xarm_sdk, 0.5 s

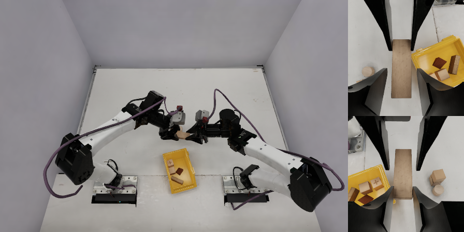R 182 -38 173, 12 95 -28, 99 -14 -4, 30. L 191 14 181, -14 -82 -55, -99 14 5, 49. Camera -169 29 963, 50 0 -87, 0 -100 0
right.set_servo_cartesian([182.5, -37.6, 172.7, -171.2, -73.6, 73.7])
right.set_gripper_position(275)
left.set_servo_cartesian([191.0, 14.0, 181.3, 174.8, -56.6, -93.7])
left.set_gripper_position(455)

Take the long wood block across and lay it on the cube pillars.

right.set_servo_cartesian([182.7, -37.7, 172.7, -171.5, -73.7, 73.9])
right.set_gripper_position(0)
left.set_servo_cartesian([191.0, 13.9, 178.5, 174.5, -56.5, -93.5])
left.set_gripper_position(461)
